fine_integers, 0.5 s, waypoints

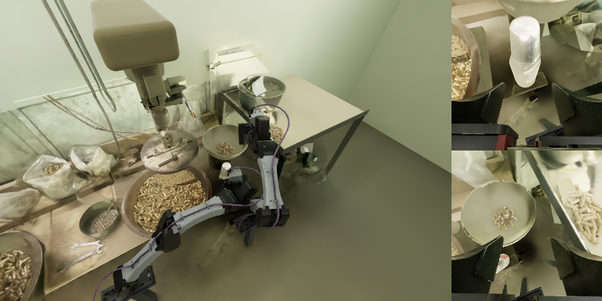R 237 -417 375, 87 -32 -37, -34 -94 1, 87. L 151 -259 180, 91 -29 -31, -30 -95 0, 87. Camera -324 30 999, 61 -34 -72, -48 -88 0
23684,-41686,37546,24103,-4118,16294,8700,15114,-25912,18039,23806,-3722,17287,8700

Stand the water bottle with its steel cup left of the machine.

23686,-41687,37529,24107,-4119,16289,8700,15930,-25770,18151,23758,-3411,17852,8700
